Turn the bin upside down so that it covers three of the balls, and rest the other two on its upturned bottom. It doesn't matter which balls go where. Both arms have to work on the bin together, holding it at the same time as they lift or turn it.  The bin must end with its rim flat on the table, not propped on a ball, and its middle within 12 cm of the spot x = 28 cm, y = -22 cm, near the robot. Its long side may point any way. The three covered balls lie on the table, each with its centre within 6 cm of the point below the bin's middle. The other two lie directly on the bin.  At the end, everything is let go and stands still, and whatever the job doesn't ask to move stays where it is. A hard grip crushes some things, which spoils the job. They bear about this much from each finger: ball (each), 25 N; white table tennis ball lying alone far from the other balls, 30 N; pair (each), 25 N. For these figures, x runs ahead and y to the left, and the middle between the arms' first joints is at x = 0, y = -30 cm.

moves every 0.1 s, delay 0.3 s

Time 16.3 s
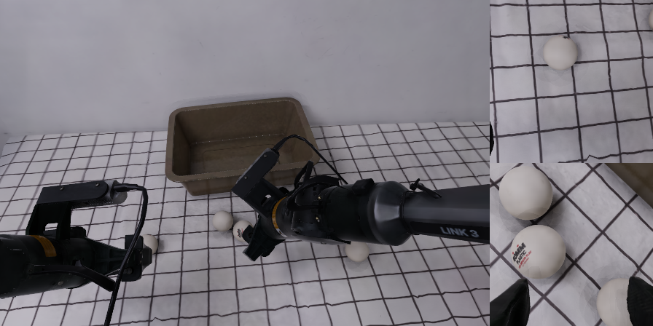C546 R505625332475583550565477572057 L451608308515588545599484498101

R517494498503493511505 L532506526489487499495
R517494498504494511505 L532506526490486500495
R518494498504494511500 L533507526491485500495
R518495498503495512500 L532507526492484500495
R518495498502496514500 L532508526493483500495
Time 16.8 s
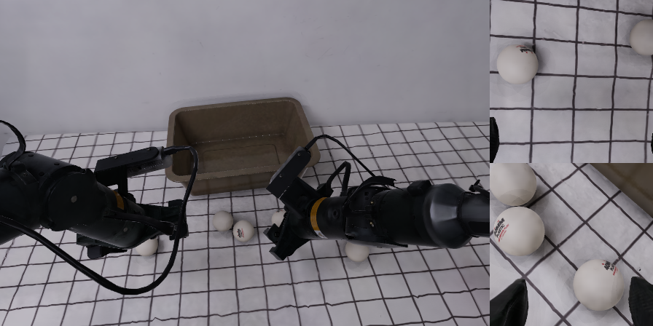C546 R512623332461577550563483576061 L464610318513594532597482513093

R516495498501496513500 L530508524495483500495
R511497498499495512500 L526510522496484501495
R505499499497495510500 L522510519497485502495
R502501498496495508500 L517510516497487502495
R501504497495496506500 L514509512497489502495
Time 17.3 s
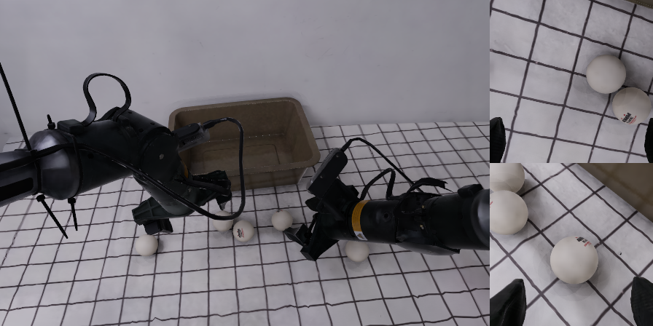C546 R520623333448569550562490578062 L477612330508596526592483535085

R500504498496497505500 L510507509498491501495
R497503499497497504500 L506509506498494502495
R495502501498497504500 L503510504497496502495
R494502502498498503500 L501510502497498502495
R494502502498498503500 L500510502497498502495
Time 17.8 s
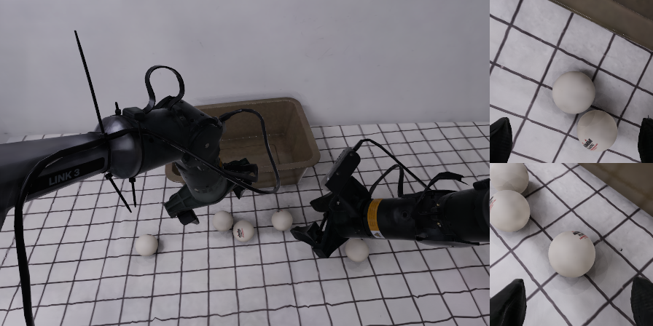C546 R522623333440567545559499581062 L484616336503597525586485549076

R494502502498498503500 L500510502497498502495
R494502501499497503500 L500510502497497502495
R495501501499498502500 L500508501498498502495
R497499500 L499505500
R498499500 L499502500
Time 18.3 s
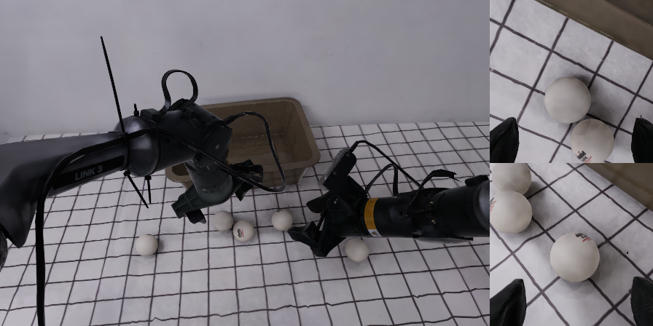C546 R521625333438566542558502582062 L485619338501597523585487551068

R498499500
R498498500
R498499500
hold
hold
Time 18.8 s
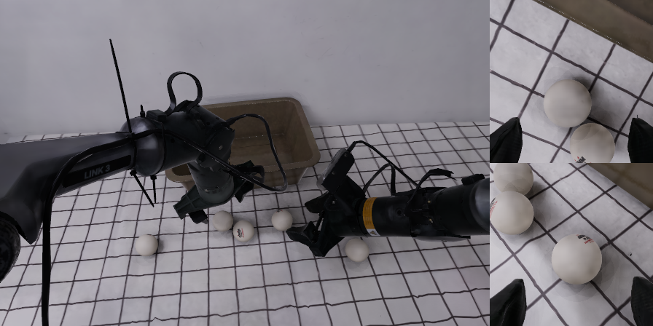C546 R520625334437566541557503582062 L485620338500597522584488553065

hold
hold
R494507505 L500511499
R489513508 L500520499
R489512507 L499520498
R488510506 L500520501
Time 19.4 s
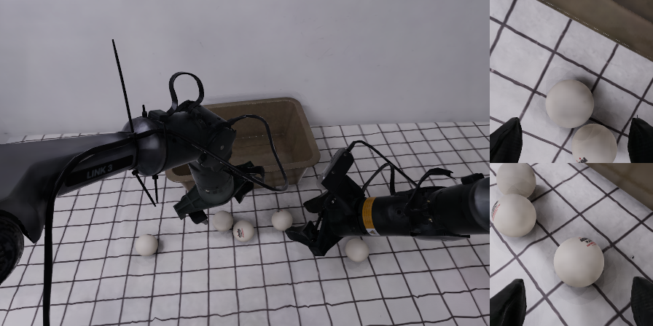C546 R520625334436566541556503583062 L485621338499598522584489553065

R488508506 L500518502
R489509506 L500518503
R490508505 L500516502
R492507504 L499514502
R492504503 L499511502
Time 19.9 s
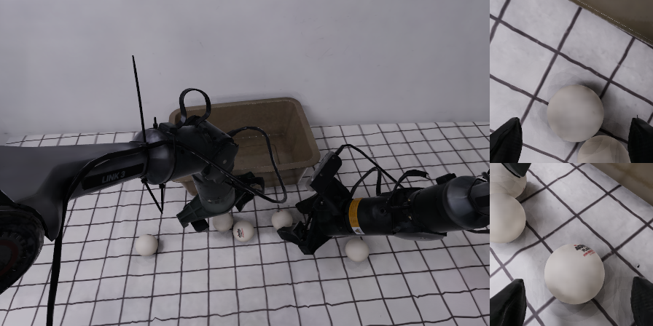C546 R516630337437566540557504582062 L485628338498598521584490553065

R493504503501500500496 L499511502500500499495
R493504503 L499511503500500499495
R493505503 L498511503
R494503502501500500495 L499508502501500499495
R496501501500500500495 L498505501501500499495
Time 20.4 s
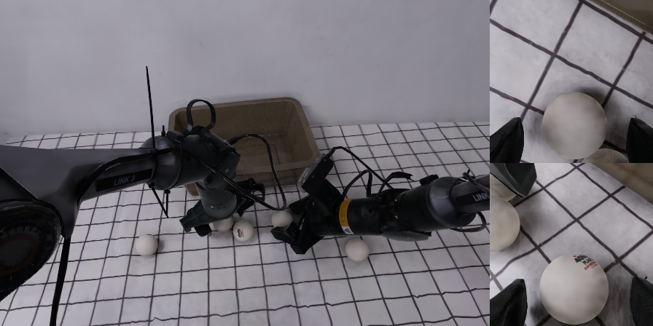C546 R514633339437566541557504582060 L485632338498598521584490553062

R497500500500500500495 L498503501501499499495
R498499499500500500495 L498503501500499500495
R498500499500500500495 L498502501500499500495
R498500498500499500495 L498502501500500500495
R498500499500500500495 L498501501501500499495
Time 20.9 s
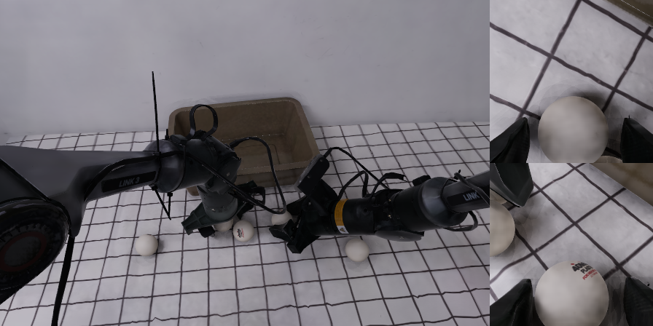C546 R513634340437566541557504582052 L486634338499598521584490553054

R499500499500500500495 L498501501501500499495
R499500499500500500495 L499501500500500500495
R500500500500500500495 L500499500500500500495
R501500500500500500495 L500499500500500500495
R501500500500500500495 L500499500500500500495
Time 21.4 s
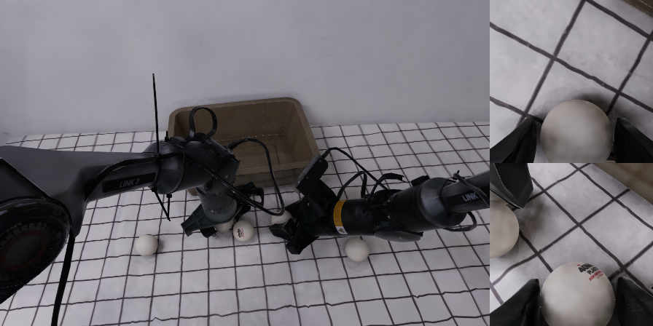C546 R512634339436566541556504583043 L485635338499598521584490553046

R501500500500500500495 L500499500500500500495
R500500500500500500495 L500499500500500500495
R500500500500500500507 L500499500500500500495
L500499500500500500495
L500499500500500500507
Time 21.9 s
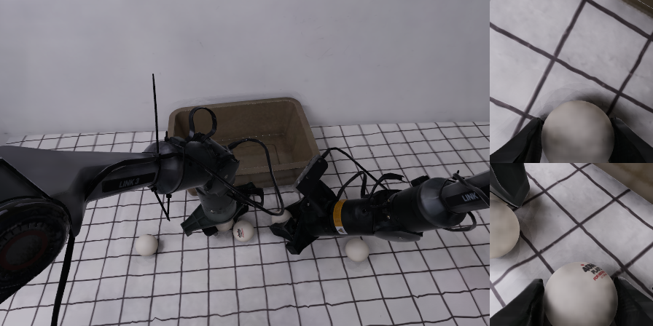C546 R512634339436566541556504583039 L485635338499598521584490553039

hold
hold
hold
hold
R502496499 L500490500502504499500
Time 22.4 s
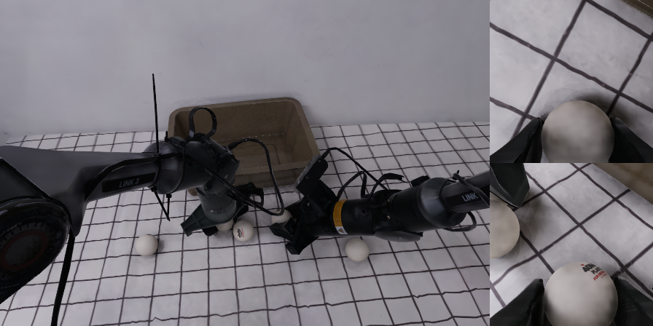C546 R512634339436566541556504583039 L485635338499598521584490553039

R503491498502501500500 L500482499504508498500
R505484497503501501500 L500478497506515498500
R507479495504501501500 L501480496507520499500
R510478494504501501500 L502483495507523500500
R513479494503502501500 L503485493507524500500
R517482494503503500500 L503487490507524500500
R518484493502504500500 L503489488507524501500
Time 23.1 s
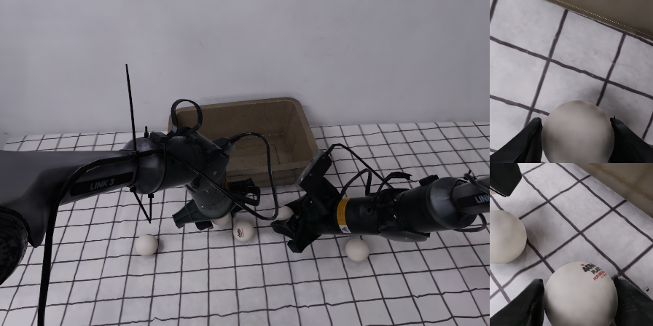C546 R512630338436564543557502582039 L485628338503596527592486538039

R520487491502504500500 L503492486507525502500
R522488491501504500500 L504493484506525502500
R523490492501505499500 L504496483506525502500
R523491492501505500500 L505497482506525503500
R523492491501505499500 L506501482506525503500
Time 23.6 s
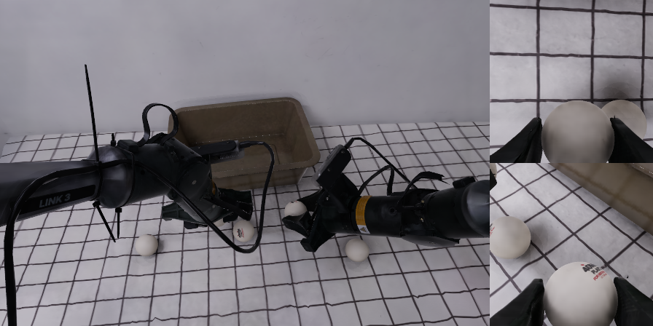C546 R518623336437561547560500580039 L484623333511594532599487505039

R524494490500505499500 L507504482506525504500
R520494492500504499500 L507509486506525504500
R517496493500504499500 L507513488505525505500
R511498495 L506515493505524505500
R507500496 L506516496504522505500
